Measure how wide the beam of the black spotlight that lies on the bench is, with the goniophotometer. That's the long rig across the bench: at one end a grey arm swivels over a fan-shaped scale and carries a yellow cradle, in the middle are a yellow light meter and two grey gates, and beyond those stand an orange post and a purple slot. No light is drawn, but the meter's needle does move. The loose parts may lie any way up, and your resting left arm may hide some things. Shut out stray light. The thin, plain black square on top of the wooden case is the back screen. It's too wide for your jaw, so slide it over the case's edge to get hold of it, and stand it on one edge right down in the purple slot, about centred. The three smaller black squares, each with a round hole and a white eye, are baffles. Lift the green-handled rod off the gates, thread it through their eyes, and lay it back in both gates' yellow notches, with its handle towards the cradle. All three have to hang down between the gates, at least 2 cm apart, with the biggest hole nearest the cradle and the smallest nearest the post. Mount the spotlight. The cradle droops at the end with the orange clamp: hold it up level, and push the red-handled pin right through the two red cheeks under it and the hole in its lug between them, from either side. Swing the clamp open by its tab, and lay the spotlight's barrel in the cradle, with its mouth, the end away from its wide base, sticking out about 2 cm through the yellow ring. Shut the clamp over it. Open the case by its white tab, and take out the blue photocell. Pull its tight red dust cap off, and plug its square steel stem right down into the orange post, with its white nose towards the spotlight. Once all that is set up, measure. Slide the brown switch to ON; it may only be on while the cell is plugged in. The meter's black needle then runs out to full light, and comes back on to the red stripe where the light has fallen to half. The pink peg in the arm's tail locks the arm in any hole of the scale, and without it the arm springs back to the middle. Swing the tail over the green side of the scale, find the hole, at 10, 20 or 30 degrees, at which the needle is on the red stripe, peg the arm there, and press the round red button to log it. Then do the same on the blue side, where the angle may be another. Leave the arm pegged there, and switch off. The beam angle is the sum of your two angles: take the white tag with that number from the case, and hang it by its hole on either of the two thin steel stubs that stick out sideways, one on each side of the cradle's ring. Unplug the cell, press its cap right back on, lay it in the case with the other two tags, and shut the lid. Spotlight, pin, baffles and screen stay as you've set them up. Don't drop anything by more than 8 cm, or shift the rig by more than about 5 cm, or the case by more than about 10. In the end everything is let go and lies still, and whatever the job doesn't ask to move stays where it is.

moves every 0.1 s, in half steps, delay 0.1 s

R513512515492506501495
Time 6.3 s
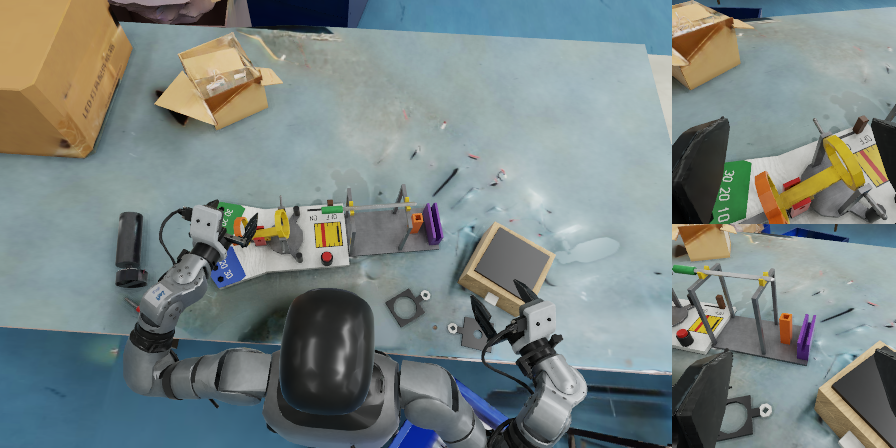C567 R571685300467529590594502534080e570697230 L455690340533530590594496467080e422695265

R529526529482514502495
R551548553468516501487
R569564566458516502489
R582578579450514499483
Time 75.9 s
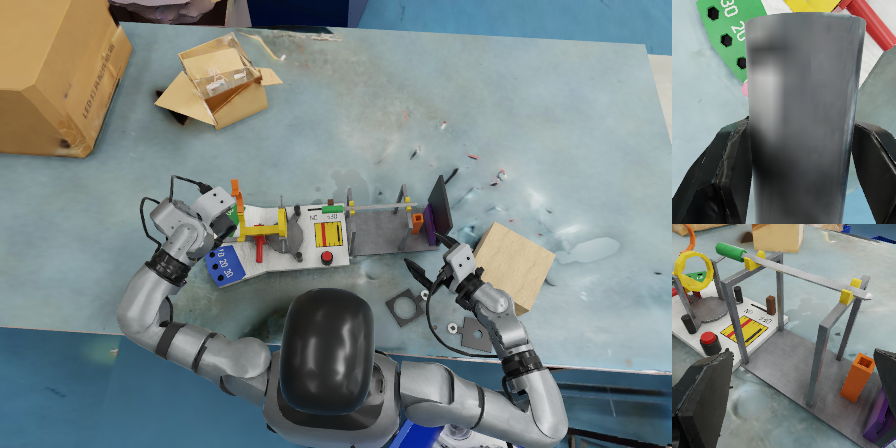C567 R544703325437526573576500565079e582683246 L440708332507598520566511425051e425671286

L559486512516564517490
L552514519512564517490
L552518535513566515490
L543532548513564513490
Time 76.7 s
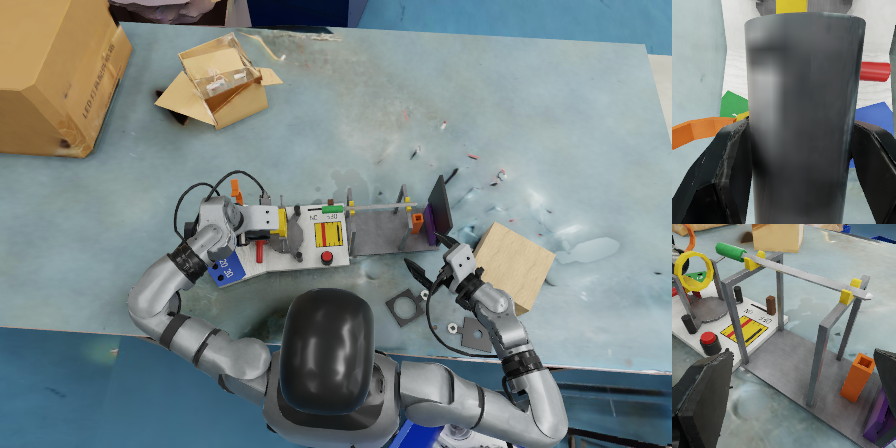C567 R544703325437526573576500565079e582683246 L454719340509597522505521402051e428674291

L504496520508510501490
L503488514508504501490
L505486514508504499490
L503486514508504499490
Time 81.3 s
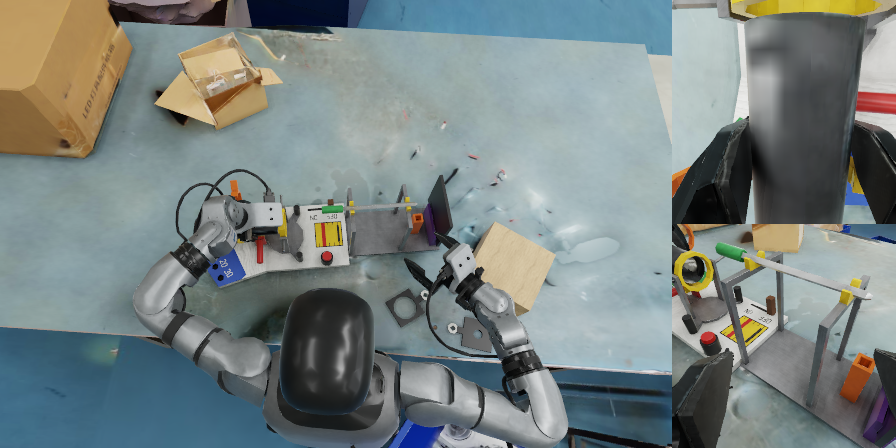C567 R544703325437526573576500565079e582683246 L458722344518595525509524403051e428677292

hold
L506502499
L516502500500500500490
L522502500
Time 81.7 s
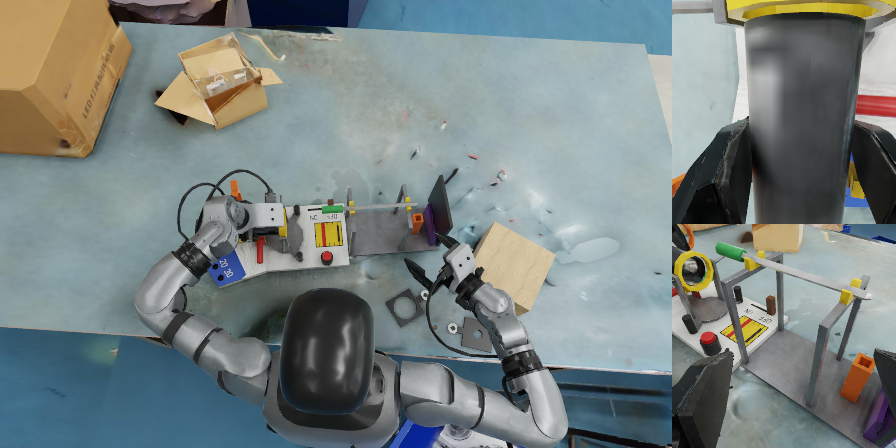C567 R544703325437526573576500565079e582683246 L459723343518595524509523403051e429677293

L522500502502500498490
L514498501
L510498501
L510498501
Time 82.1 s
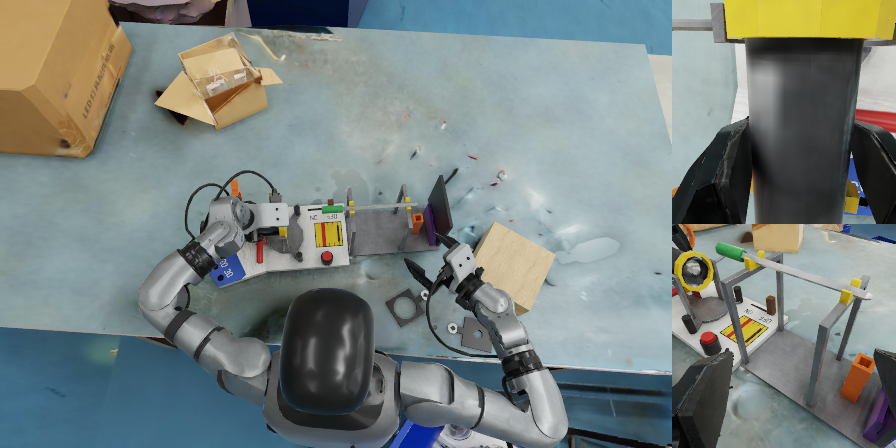C567 R544703325437526573576500565079e582683246 L461723343517595525510523403051e430678294

L510498501
L510498501
L510498501
L510498501
L510498501
L510498501
L508498503
L508498503
L508498503
L508498501
L508498501
L496498500
L484498502
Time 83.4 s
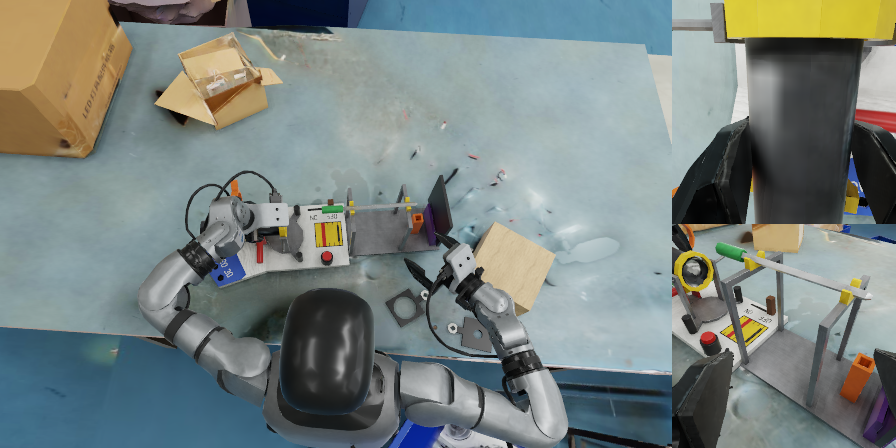C567 R544703325437526573576500565079e582683246 L461723343517595525510524403051e429677293

L474498500
L464500497
L465502495
L480502496
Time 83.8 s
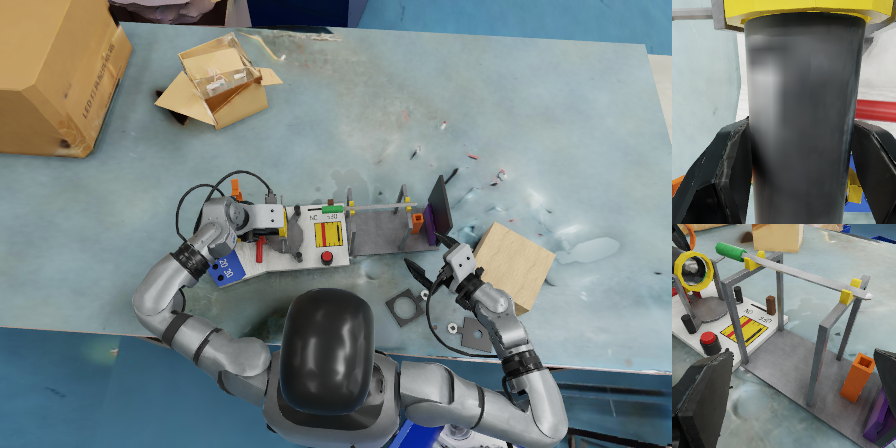C567 R544703325437526573576500565079e582683246 L458723344520595526507525403051e428677291

L490502497
L488502497496496502490
L488502497496496502490
L486502497496496502490
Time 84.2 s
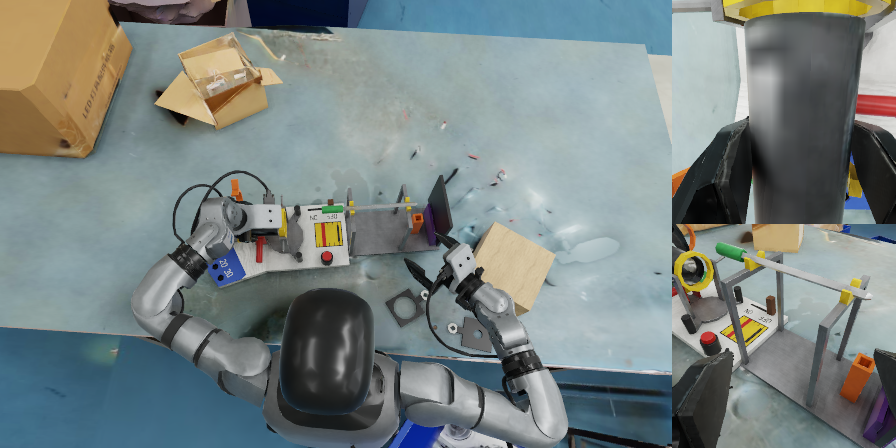C567 R544703325437526573576500565079e582683246 L458723343520595525506525403051e428677291

L486502499
L486502499
L486502499498494502490
L486502497498494502490
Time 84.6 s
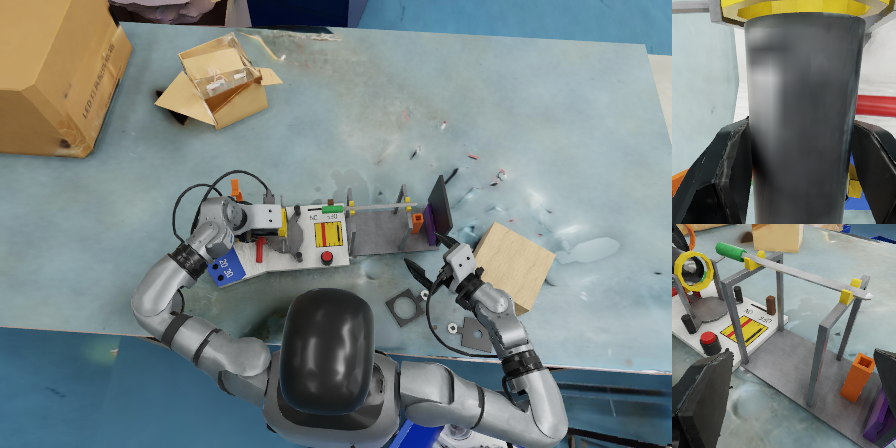C567 R544703325437526573576500565079e582683246 L458723343520595525506524403051e428677291

L486502499498494502490
L486500499
L486502497498494502490
L488500499497496506490
L488500501497498508490
L484500502497498508490
L484504498497496506490
L484504498496494504490
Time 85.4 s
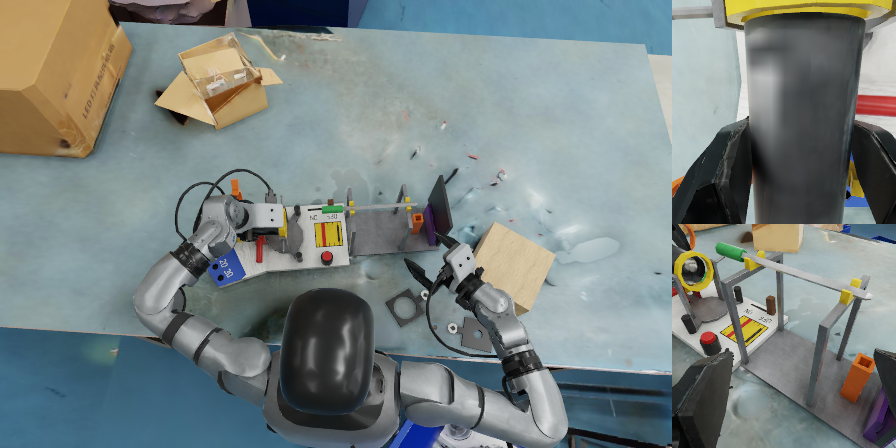C567 R544703325437526573576500565079e582683246 L458722344519595525505524403051e428677292

L486502497498494504490
L486502497498496504490
L486502499
L486502499
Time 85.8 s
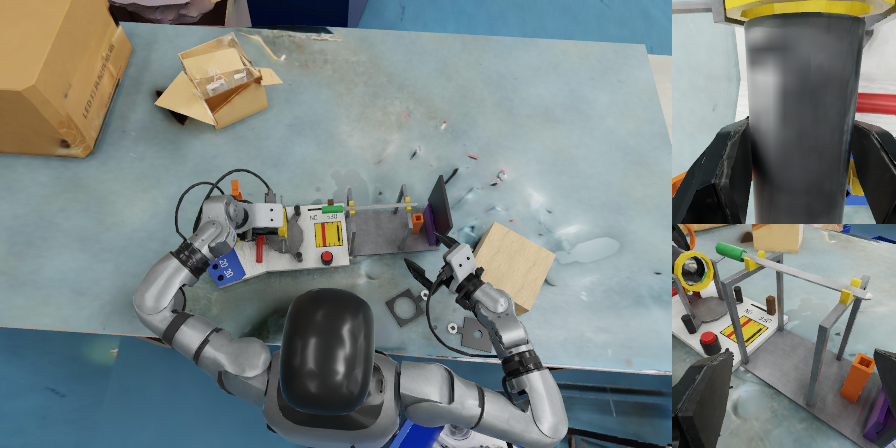C567 R544703325437526573576500565079e582683246 L458722344518595525505524403051e428677292

L486502499498496502490
L488502497
L488502497496496502490
L486502497496494502490
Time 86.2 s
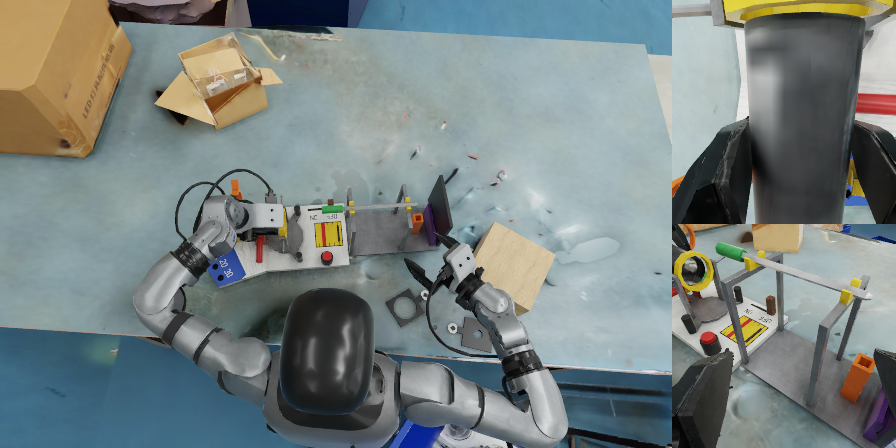C567 R544703325437526573576500565079e582683246 L458722344518595525504524403051e428677292

L486502497496494502490
L486502497498494502490
L484502498496492502490
L484504498496492502490
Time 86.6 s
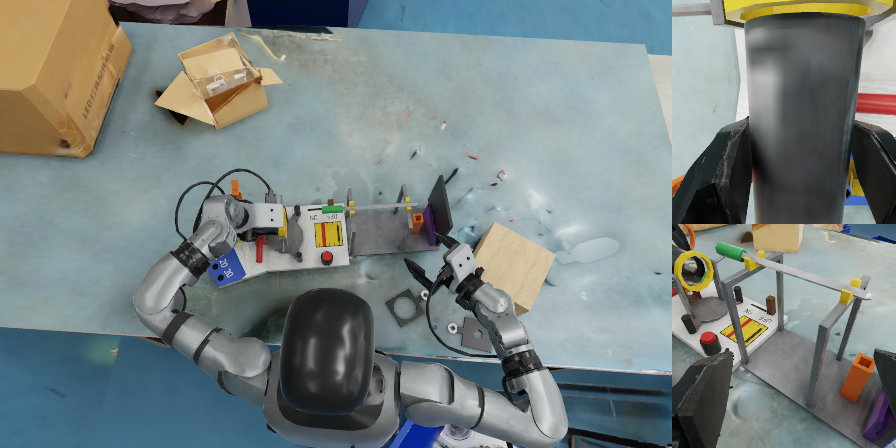C567 R544703325437526573576500565079e582683246 L458722344518595524505524403051e428677292

L484504498496492502490
L484502498496494502490
L494504499496494502490
L504504498496494500490
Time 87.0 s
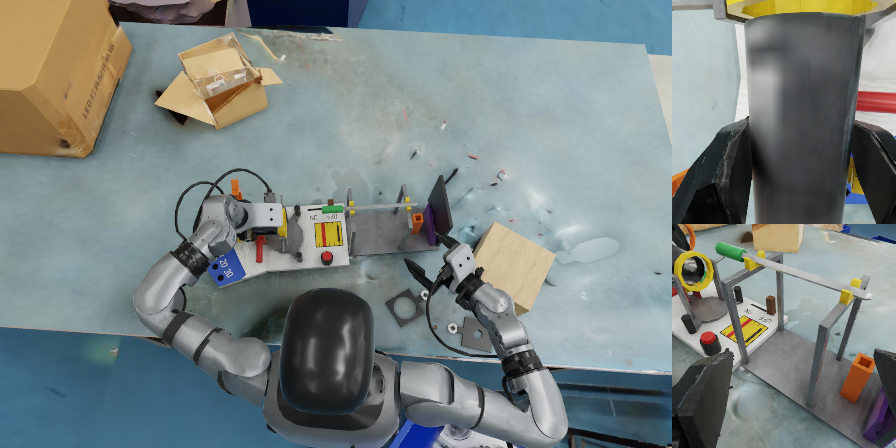C567 R544703325437526573576500565079e582683246 L458722344518595524506523403051e429677292

L510504497498494500490
L510502499498494500490
L506502499
L496500500
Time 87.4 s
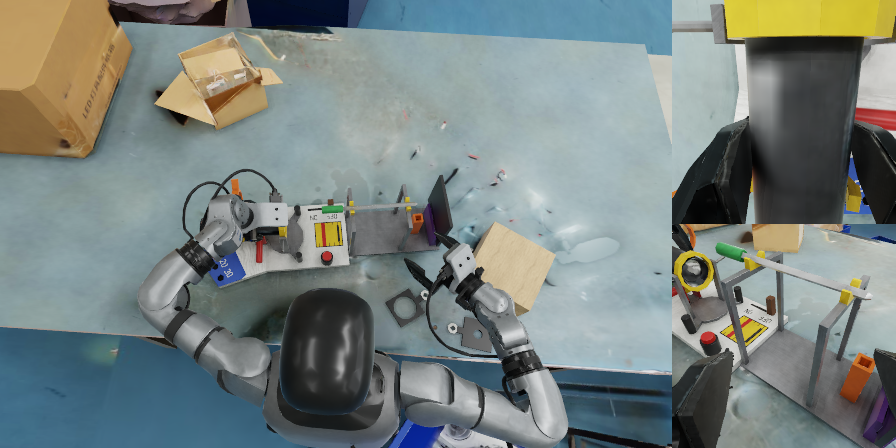C567 R544703325437526573576500565079e582683246 L461723344518596523508522403051e430678294

L496500500
L496500500
L496500500
L494500501
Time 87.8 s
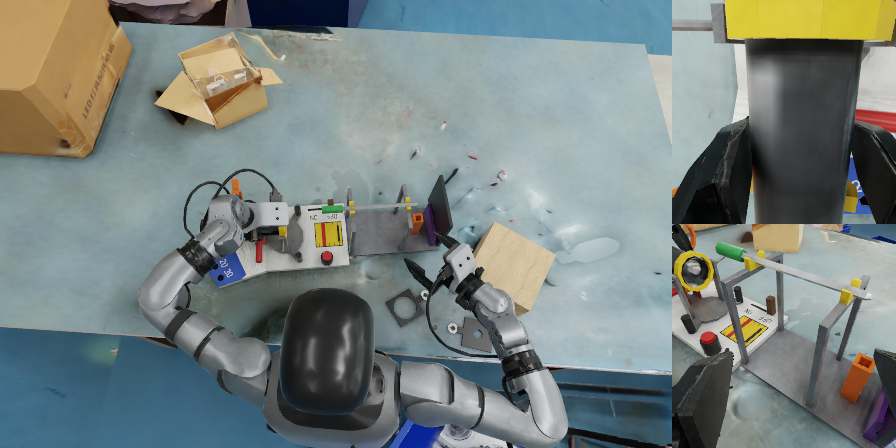C567 R544703325437526573576500565079e582683246 L461723344518596523508522403051e429677293

L494500501
L494500501
L496500500
L496500500
L496500500
L496500500
L496500500
L484500500
L470500499
L462502498
L459504496
L474502496
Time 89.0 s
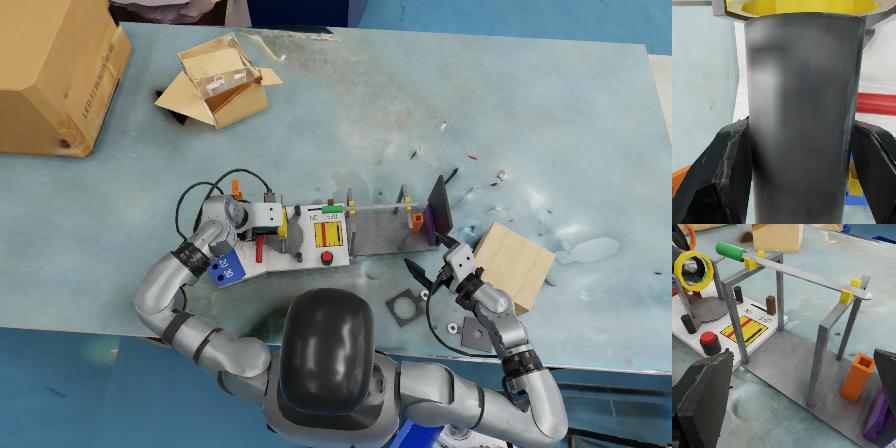C567 R544703325437526573576500565079e582683246 L457723344518595524507523403051e428677292

L486500497
L492502497
L492502497
L492502497
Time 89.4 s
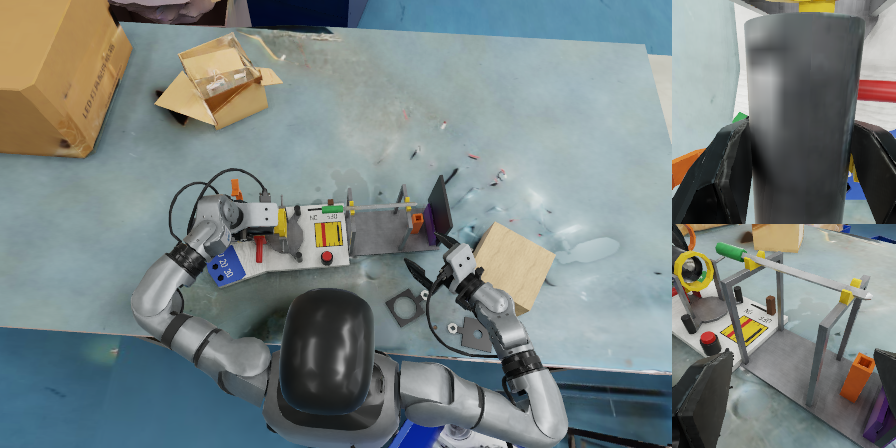C567 R544703325437526573576500565079e582683246 L455723344518595524507523403051e428677291

L491502495
L491502495
L491502495
L492502497
L492502497
L492502497
L492502497
L492502497
L504502496498498502490
L514500497498500502490
L510500497
hold
L492502497
